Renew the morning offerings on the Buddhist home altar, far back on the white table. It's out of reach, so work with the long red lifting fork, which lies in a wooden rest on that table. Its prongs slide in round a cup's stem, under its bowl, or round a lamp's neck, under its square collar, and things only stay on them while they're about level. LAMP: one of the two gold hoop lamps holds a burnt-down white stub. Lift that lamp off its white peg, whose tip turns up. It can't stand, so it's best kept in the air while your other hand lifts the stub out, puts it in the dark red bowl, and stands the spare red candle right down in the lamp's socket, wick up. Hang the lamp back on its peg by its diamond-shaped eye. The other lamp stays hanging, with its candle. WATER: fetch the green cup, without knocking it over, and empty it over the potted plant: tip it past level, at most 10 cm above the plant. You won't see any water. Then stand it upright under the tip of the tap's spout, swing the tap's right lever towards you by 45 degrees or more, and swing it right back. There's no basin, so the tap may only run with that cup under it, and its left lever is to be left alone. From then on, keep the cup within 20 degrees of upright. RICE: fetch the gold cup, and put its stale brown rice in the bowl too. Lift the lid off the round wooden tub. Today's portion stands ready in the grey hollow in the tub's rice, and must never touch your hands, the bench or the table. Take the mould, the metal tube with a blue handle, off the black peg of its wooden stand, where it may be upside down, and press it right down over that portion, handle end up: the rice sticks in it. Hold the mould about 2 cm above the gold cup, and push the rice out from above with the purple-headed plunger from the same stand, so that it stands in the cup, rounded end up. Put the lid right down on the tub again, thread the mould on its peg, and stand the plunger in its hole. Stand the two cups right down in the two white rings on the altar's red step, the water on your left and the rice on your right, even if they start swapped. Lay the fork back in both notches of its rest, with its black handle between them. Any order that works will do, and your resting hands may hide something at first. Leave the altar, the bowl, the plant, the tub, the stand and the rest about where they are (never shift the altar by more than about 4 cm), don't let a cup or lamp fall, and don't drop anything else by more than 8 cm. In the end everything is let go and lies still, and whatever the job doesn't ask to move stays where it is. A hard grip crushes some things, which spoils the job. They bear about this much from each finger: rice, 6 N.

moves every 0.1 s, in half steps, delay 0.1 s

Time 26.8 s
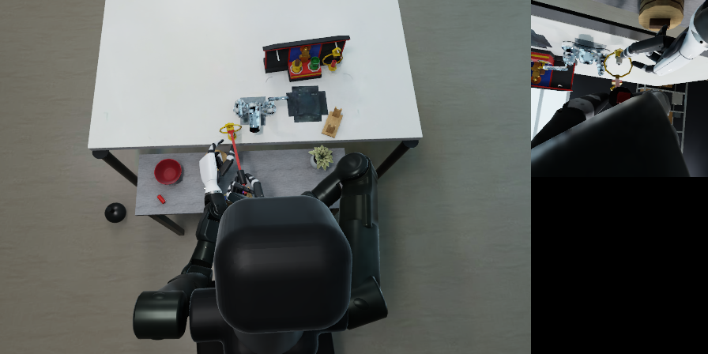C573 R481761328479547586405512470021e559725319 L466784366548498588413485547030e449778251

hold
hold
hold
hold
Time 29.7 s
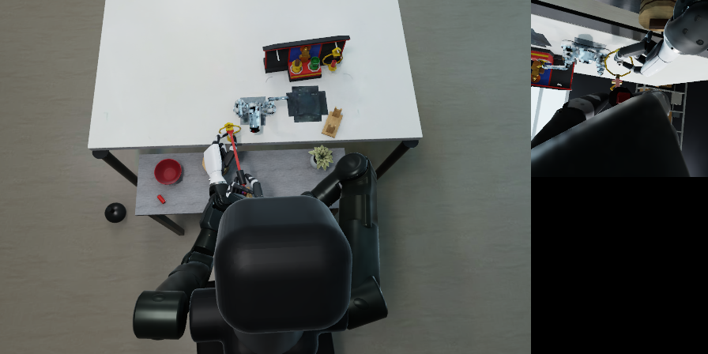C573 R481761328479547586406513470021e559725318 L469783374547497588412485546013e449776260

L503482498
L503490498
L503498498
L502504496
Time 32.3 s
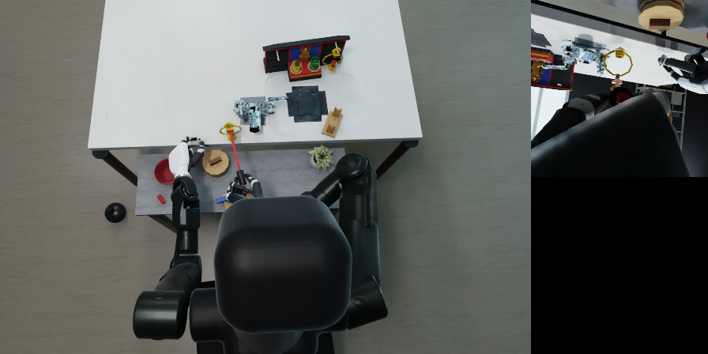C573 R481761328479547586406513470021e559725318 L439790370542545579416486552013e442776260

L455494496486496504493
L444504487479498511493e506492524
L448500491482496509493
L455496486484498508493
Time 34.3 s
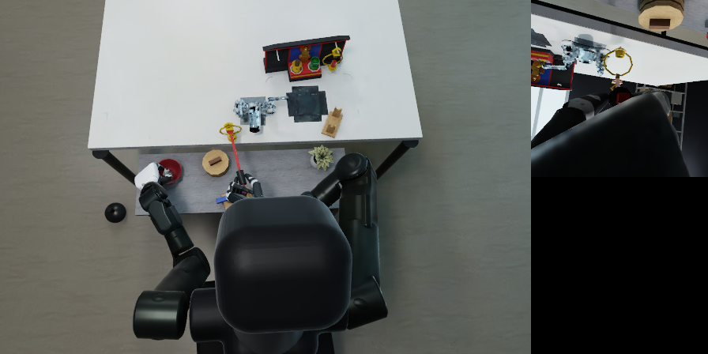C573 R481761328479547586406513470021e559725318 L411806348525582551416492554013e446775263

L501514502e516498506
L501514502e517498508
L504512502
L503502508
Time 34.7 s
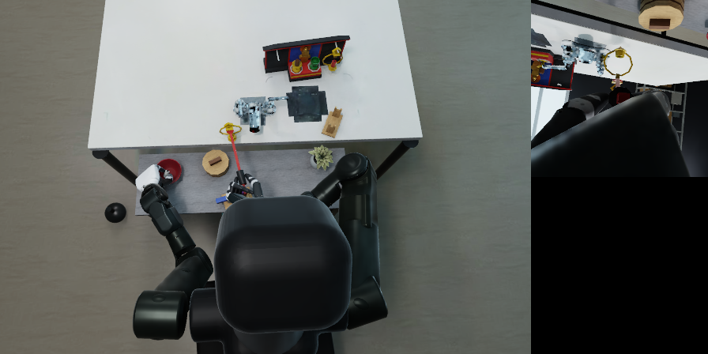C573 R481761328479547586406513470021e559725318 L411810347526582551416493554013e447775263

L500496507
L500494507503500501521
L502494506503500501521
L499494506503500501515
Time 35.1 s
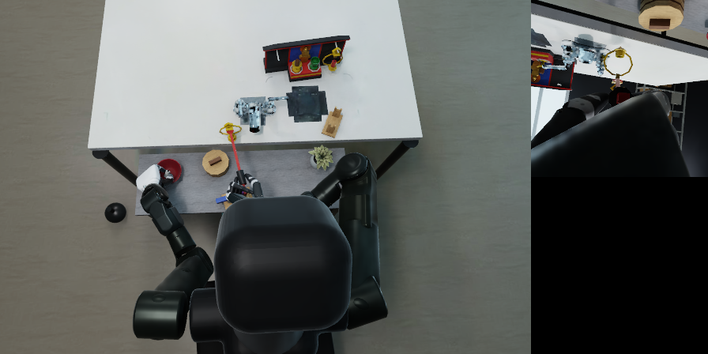C573 R481761328479547586406513470021e559725318 L411810347526582551416493554019e448775263

L501496504500502500505
hold
hold
hold
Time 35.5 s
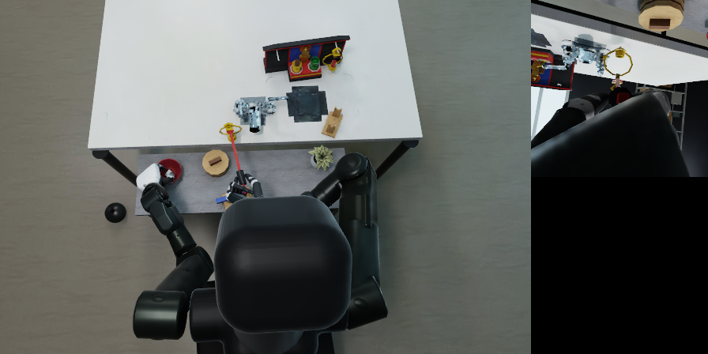C573 R481761328479547586406513470021e559725318 L411809348526582552416492554021e448775263

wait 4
L498470497
L492438495501498502500
L489420498503502505511
L492424498503506505511
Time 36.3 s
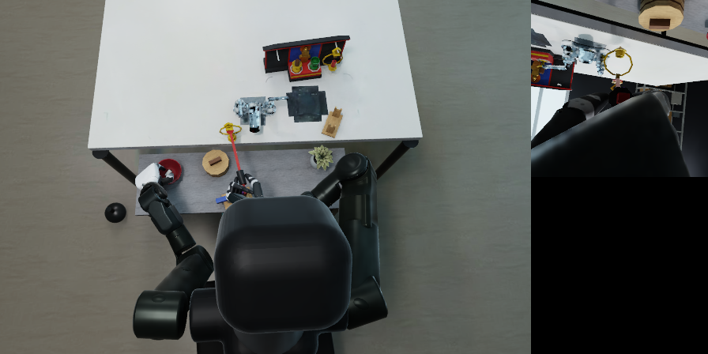C573 R481761328479547586406513470021e559725318 L412801347527582550417494555025e447774264

L490456492503516508507
L493480490502524511500
L494500483497530514500
L492510477495534515500
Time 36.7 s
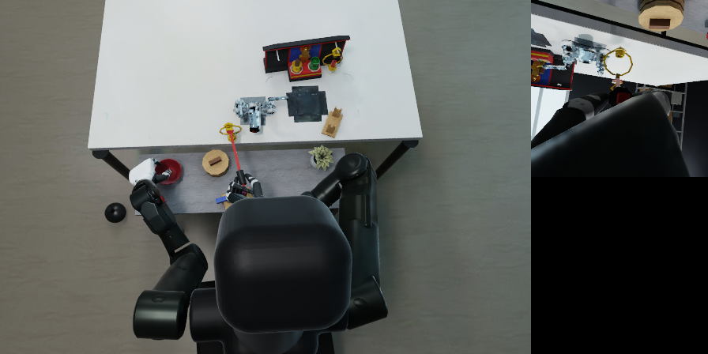C573 R481761328479547586406513470021e559725318 L411795346529583547427488567029e441774264

L490510478495536515500
L486508475495536515500
L487506477497536517500e416496459
L486506478497536517500e407492456
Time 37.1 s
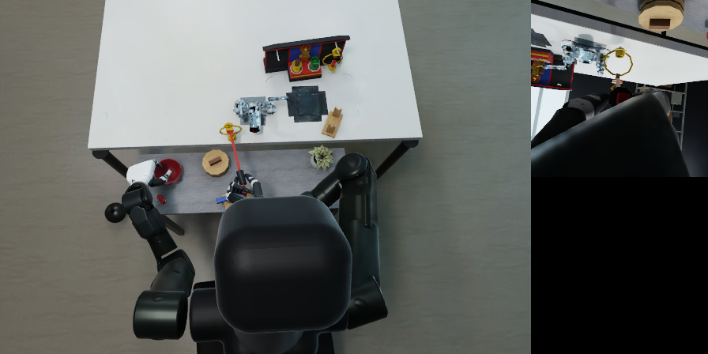C573 R481761328479547586406513470021e559725318 L412795343533586538448483584029e431774259

L482510476496536519500
L482510476498536518500
L489506479498536516500e417476468
L490506480497536517500e410468468
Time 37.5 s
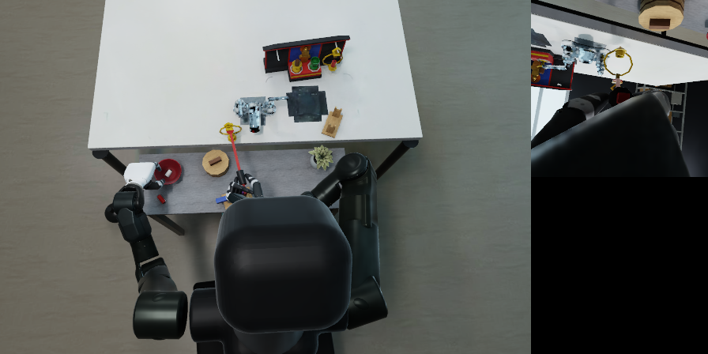C573 R481761328479547586406513470021e559725318 L412795340533590529474479594029e416771254

L481508474496536519500
L485508477497536517500
L489506479495536515500e428458485
L492506481495536515500e416446485
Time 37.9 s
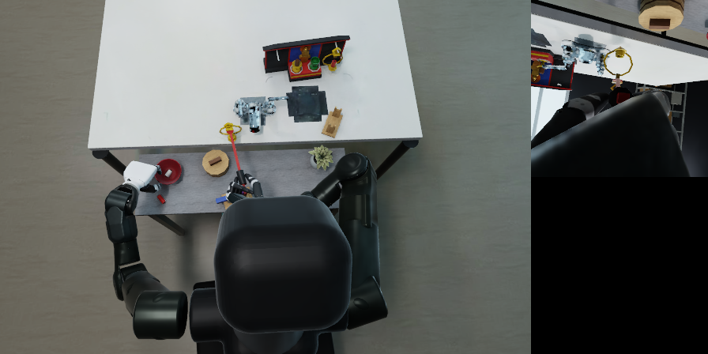C573 R481761328479547586406513470021e559725318 L411796337530593520500479598029e402764250

L484504479498536518500
L485502481498538518500
L488502482497538517500e410406504
L482502480496538519500
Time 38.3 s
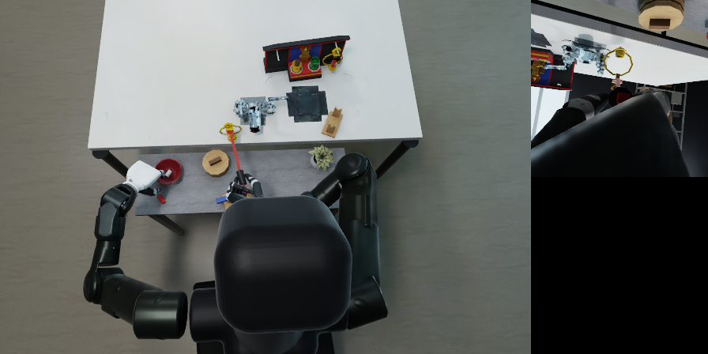C573 R481761328479547586406513470021e559725318 L411798333524596511528482594029e388752250

L479498483497536521500
L483500485498536518500
L488498486498538516500e452392541
L484496487498538518500
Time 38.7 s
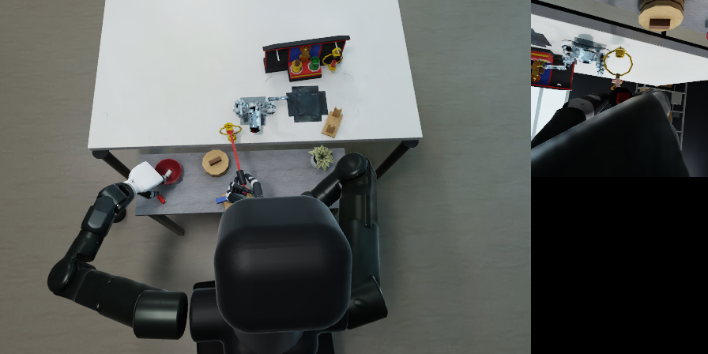C573 R481761328479547586406513470021e559725318 L410799329516599504553488584029e376734254

L482494490499536520500
L486492493500536519500
L490494492499538517500e493418552
L491492494500538514500e501424552
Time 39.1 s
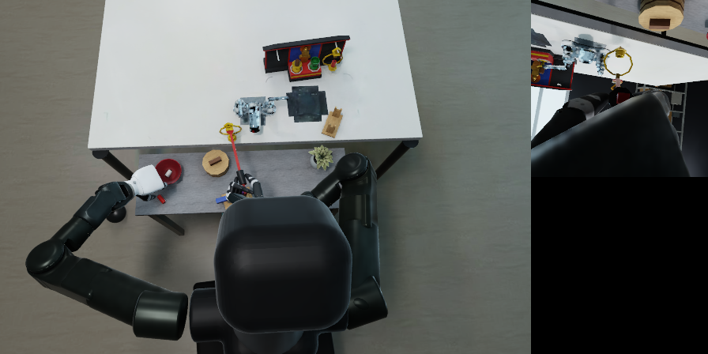C573 R481761328479547586406513470021e559725318 L409800325506600499573496568029e373719262

L493500500500530512500
L498508504501522509500
L501520502501512504500
L503522498
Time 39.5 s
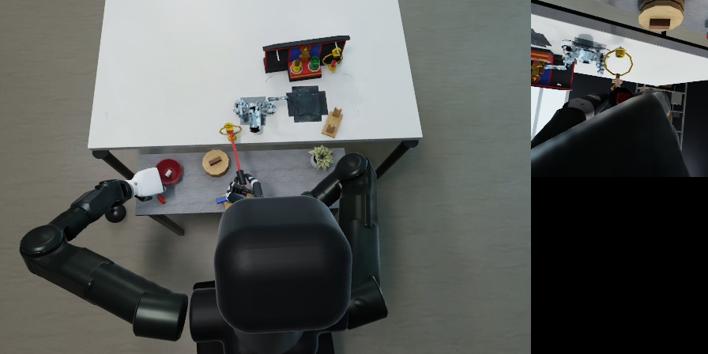C573 R481761328479547586406513470021e559725318 L406801324498600499583502556029e373712268

L506522498
L503520498e508490519
L502518499e508484523
L499516498
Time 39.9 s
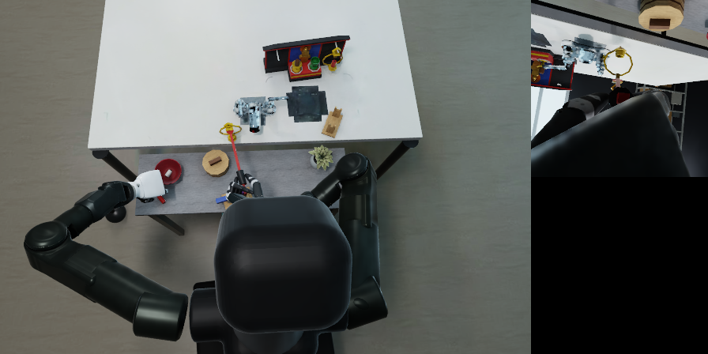C573 R481761328479547586406513470021e559725318 L406806322498600497584503555029e374713270

L503510508
L505510504
L503508501e506492513
L503504501e503490512
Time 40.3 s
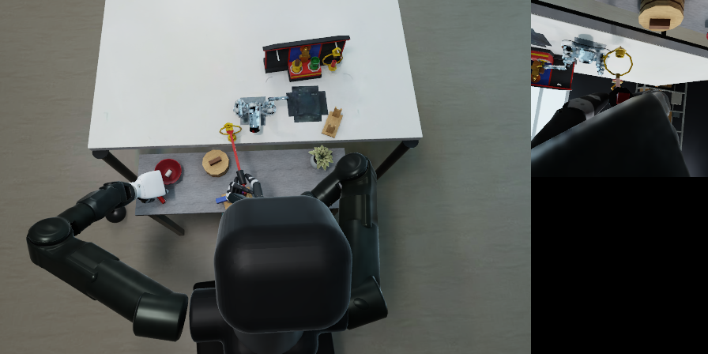C573 R481761328479547586406513470021e559725318 L406808323498600499583502555029e375712272

hold
L504498507
L505498504
hold
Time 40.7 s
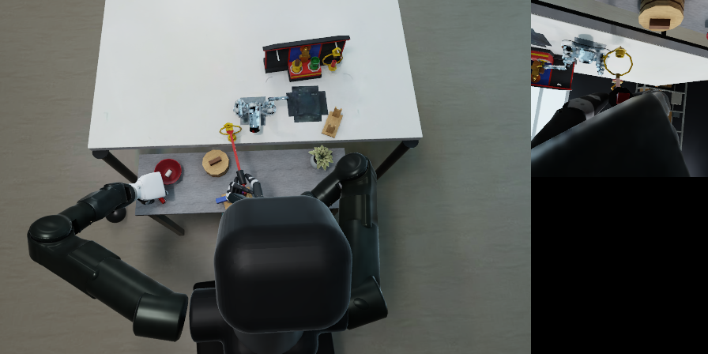C573 R481761328479547586406513470021e559725318 L406808323498600498584503555029e376711273

hold
hold
hold
L500518500502496499500
L503536501
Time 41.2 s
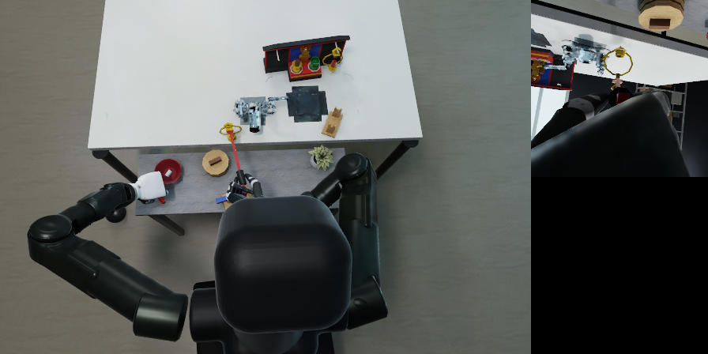C573 R481761328479547586406513470021e559725318 L407808325499600500583501556029e376713274

L502550496500496500500
L503554491497494499500
L501536490498496501488e513514516
L501518490498500501488e508500512
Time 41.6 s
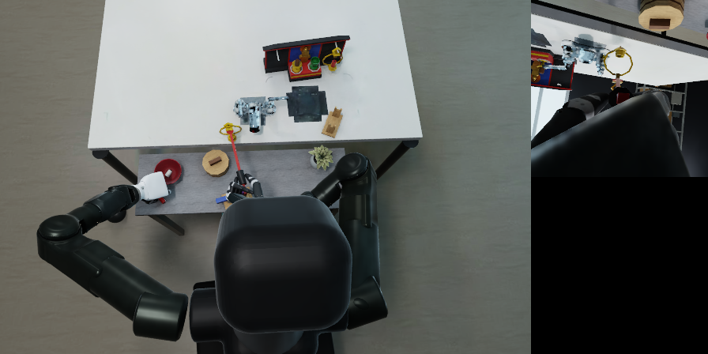C573 R481761328479547586406513470021e559725318 L407816325500600501580500559029e378717275

L498506494
hold
L501504497
L499504496
L501504497498500501479
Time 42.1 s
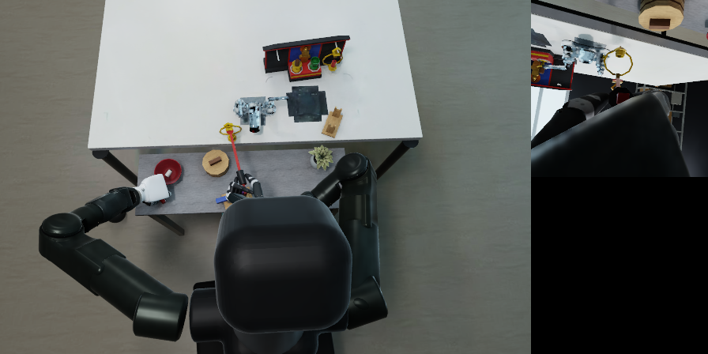C573 R481761328479547586406513470021e559725318 L407816324499600501581500559025e378717276

L502502499498500501479
L502500499500500500494
L499500498500500500494
L499500498500500500494
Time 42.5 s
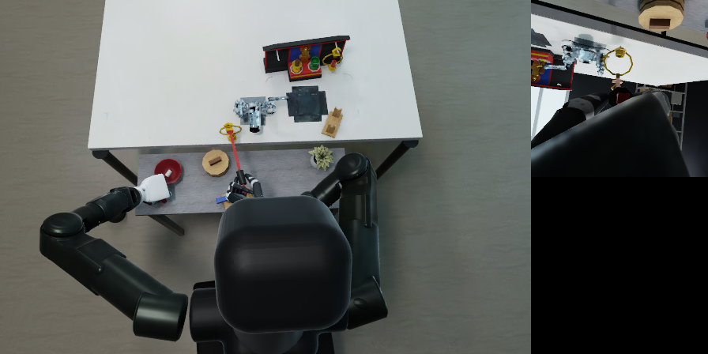C573 R481761328479547586406513470021e559725318 L407816324499600500581500559013e378716276

L498480501
L499460503
L501450504
L493446507
L495448503e491452501
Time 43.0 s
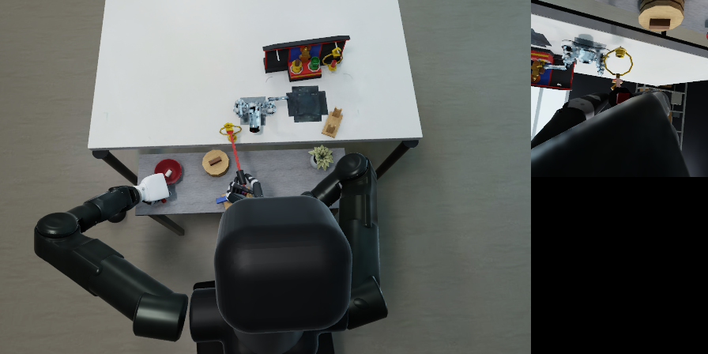C573 R481761328479547586406513470021e559725318 L408810324499600499581501558013e377712276

L498450504e495450503
L497466507
L497482509
L499494506
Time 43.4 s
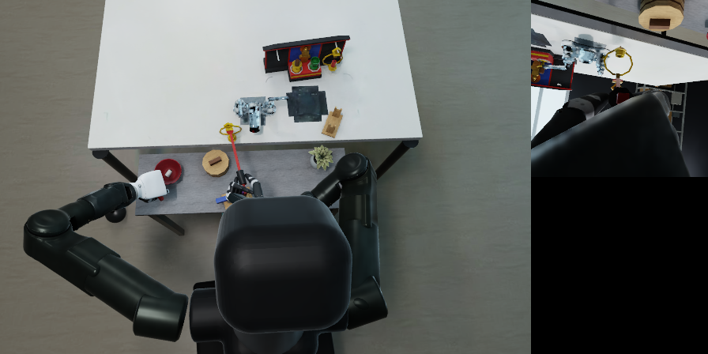C573 R481761328479547586406513470021e559725318 L408804324499600500582501558013e376706276

hold
L499496503
hold
hold
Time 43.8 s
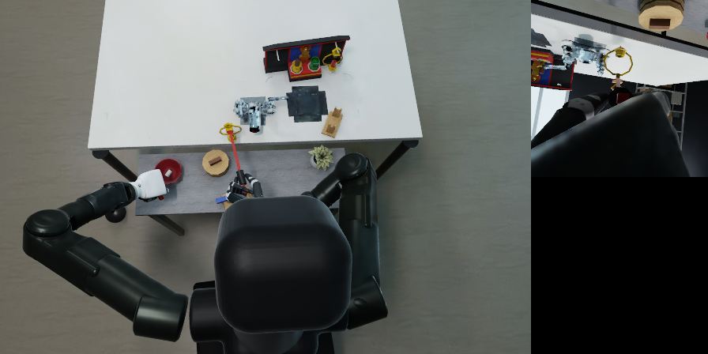C573 R481761328479547586406513470021e559725318 L408804324499600500581500558013e376705275

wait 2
L492476513511500495494
L483454525525500491494
L466432532534500490494
L461422532537498488494
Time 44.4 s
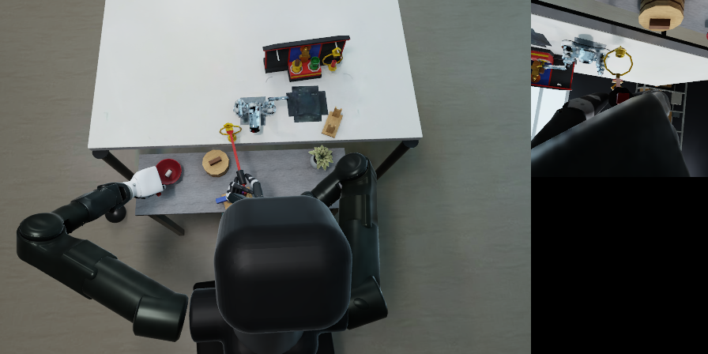C573 R481761328479547586406513470021e559725318 L406795329505599514582488557013e373702271

L455420530537498488494
L452424529536498489494
L453424531536498489494
L454424532538498489494
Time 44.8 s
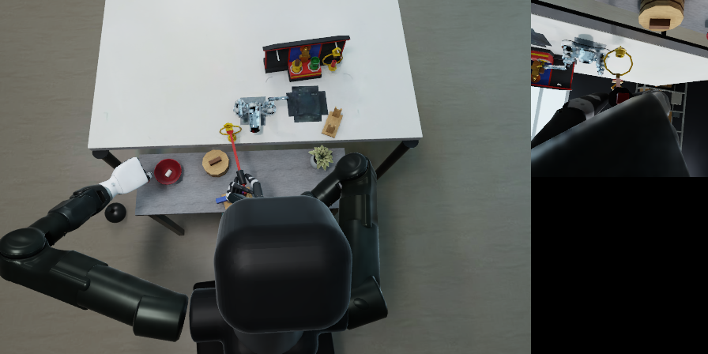C573 R481761328479547586406513470021e559725318 L400779336515591539579465550013e369697262

L454424532538498489494
L455426530536496489494
L456426531537496488494
L456426531537498488494
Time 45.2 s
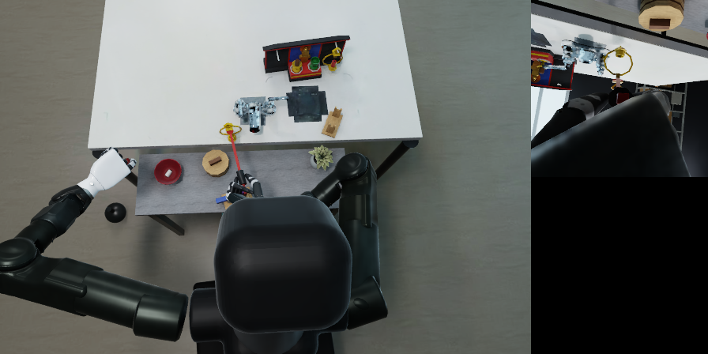C573 R481761328479547586406513470021e559725318 L392762344522575563574445539013e368696257

L460430531536500489494
L463430534536500489494
L468438531533498488494e499534496
L470446527529498490494e499538496
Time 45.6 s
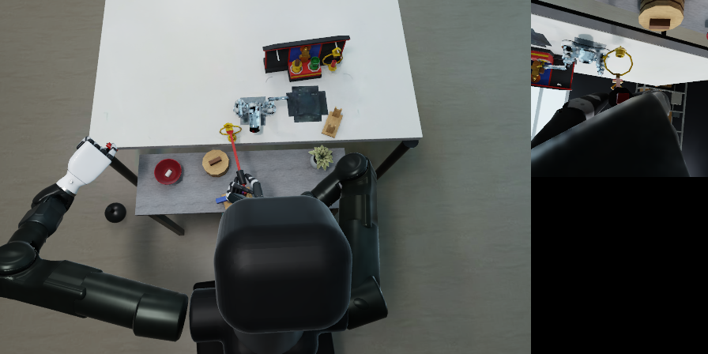C573 R481761328479547586406513470021e559725318 L384745350527554580569432523013e367698256

L486478512514500493494
L493506500
L502510496
L503506498
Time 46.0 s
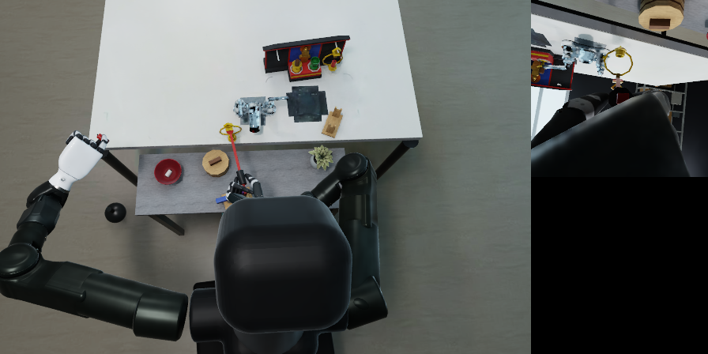C573 R481761328479547586406513470021e559725318 L382742352528547584567428518013e367701255

L502504499
L502504499
L502504499
hold
hold
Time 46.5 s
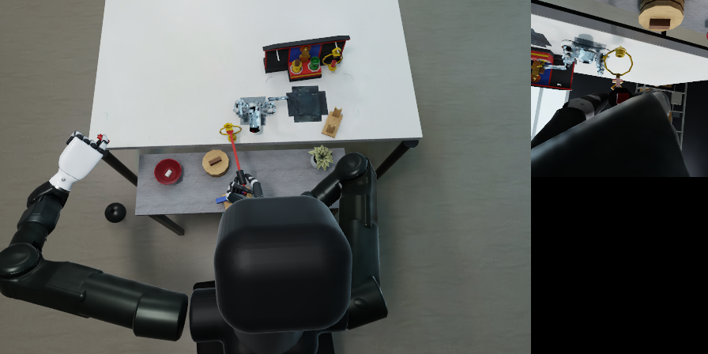C573 R481761328479547586406513470021e559725319 L382742352528548583567428518013e367702255

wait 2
R506486501 L528504496503498508494
R510472501500496500490 L557506492508498516494
R516460502 L576502489511500517494
R520454506503496501490 L578500492510500515494
